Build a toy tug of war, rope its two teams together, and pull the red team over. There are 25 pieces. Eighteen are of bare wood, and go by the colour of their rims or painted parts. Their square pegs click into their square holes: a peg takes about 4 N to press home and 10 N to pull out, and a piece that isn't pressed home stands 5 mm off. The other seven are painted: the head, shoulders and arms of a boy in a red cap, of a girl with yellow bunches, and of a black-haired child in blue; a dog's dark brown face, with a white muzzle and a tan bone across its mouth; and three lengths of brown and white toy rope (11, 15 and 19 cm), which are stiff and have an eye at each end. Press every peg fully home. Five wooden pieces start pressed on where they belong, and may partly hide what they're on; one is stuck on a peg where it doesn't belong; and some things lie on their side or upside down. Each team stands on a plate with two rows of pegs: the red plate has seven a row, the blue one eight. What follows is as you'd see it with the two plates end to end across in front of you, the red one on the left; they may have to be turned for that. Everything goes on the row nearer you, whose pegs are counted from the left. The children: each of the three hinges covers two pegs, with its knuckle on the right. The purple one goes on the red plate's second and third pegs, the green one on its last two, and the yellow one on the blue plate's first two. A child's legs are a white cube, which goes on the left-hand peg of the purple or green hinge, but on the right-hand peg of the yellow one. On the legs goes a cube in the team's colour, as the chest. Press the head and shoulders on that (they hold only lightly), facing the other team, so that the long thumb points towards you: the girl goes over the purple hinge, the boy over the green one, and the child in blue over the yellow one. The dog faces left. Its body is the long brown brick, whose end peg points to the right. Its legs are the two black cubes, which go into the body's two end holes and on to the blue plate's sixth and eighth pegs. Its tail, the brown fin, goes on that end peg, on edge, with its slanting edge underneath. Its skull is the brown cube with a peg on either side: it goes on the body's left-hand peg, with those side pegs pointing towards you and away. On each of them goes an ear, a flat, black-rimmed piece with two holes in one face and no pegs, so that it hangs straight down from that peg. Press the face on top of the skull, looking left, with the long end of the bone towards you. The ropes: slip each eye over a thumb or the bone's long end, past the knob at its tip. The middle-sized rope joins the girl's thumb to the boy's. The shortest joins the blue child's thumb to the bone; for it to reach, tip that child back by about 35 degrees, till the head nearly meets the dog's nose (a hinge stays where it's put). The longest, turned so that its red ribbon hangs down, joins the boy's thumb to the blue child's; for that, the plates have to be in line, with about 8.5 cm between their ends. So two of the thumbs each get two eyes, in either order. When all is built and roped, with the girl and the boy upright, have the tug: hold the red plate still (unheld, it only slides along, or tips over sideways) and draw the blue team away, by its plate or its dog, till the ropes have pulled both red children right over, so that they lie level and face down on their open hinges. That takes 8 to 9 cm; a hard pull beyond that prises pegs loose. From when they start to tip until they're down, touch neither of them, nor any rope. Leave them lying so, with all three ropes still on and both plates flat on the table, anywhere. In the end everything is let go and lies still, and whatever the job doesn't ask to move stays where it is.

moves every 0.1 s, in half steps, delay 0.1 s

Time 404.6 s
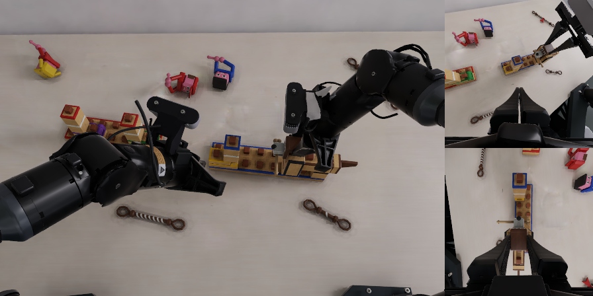C562 R534643328467594503511500599031 L490630310541582540584482450000

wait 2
R502512495497502499490
R504522492495502498490
R506532487490500497490
R508542480488500496490
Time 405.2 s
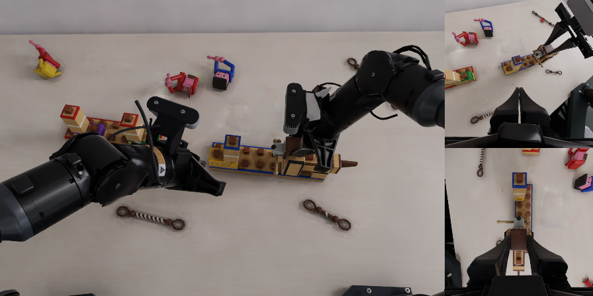C562 R534643328466594504511500599031 L490630310541582540584482450000

R509542478485498494490
R510540475485498494490
R510540475485498493490
R510538475485498494490
R506524485492498496490
R501510496497500499490
R499504498500500500490
R499500503502500499490
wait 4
R500502500500500500518 L500500500500500500540
R500502500500500500518 L500500500500500500540
